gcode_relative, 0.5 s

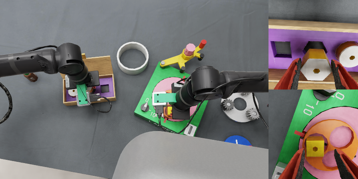R 341 -33 105, 0 17 -99, 99 10 2, 42. L 388 275 58, 2 1 -100, -27 96 1, 40. Camera 160 73 787, 31 4 -95, 13 -99 0

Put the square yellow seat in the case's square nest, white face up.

T1 G91 G1 X0.1 Y0.9 Z-25.3 A0.2 B0.3 C-0.7 S13.8
T2 G91 G1 X-1.3 Y-0.1 Z-9.3 A0.0 B0.1 C0.0 S25.3
